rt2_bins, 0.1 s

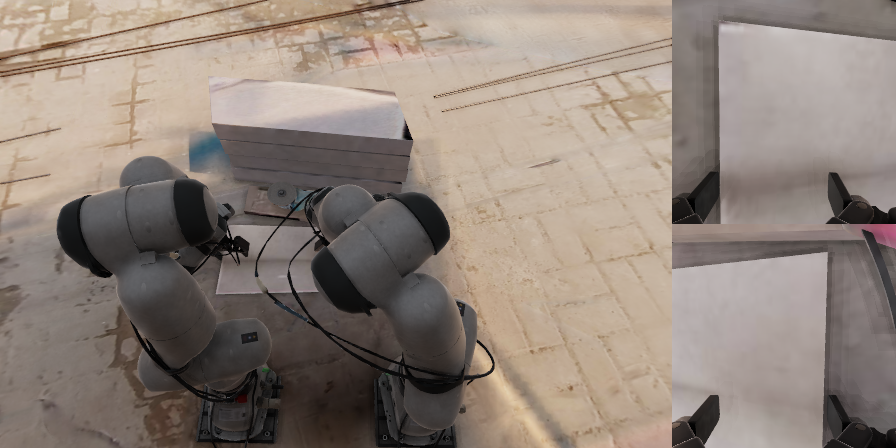R 366 -2 19, -1 37 -93, -2 -93 -37, 89. L 364 312 21, 0 -25 -97, 2 -97 25, 89. Camera -140 -28 1172, 48 1 -88, 2 -100 0

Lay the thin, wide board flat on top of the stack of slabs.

0 128 128 128 128 128 128 0 128 128 128 128 128 128 1
